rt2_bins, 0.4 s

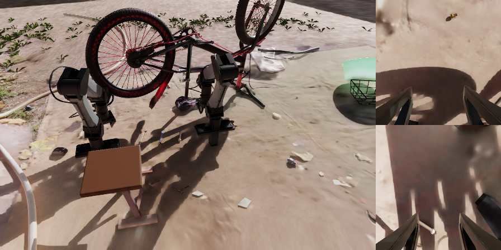R 144 -302 124, 0 2 -100, -89 -46 -1, 52. L 189 278 107, 21 9 -97, 30 -96 -2, 67. Camera -1000 119 951, 77 -21 -60, -27 -96 0

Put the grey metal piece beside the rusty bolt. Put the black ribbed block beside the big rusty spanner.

0 121 100 125 129 129 98 117 129 162 126 126 134 158 64
